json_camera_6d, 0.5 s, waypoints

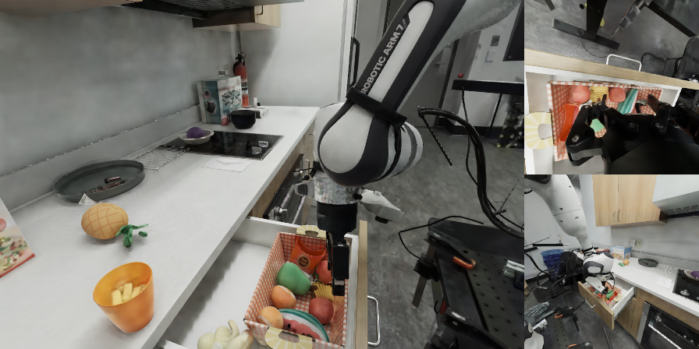R 147 217 517, 2 99 13, -16 13 -98, 88. Camera 577, -4 -90 -44
{"arm": {"position": [0.147, 0.217, 0.517], "rotation": [0.987, 0.000, -0.159, -0.158, 0.127, -0.979], "gripper": 0.088}}

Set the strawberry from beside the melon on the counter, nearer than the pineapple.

{"arm": {"position": [0.124, 0.228, 0.525], "rotation": [0.990, 0.026, -0.138, -0.140, 0.106, -0.984], "gripper": 0.088}}
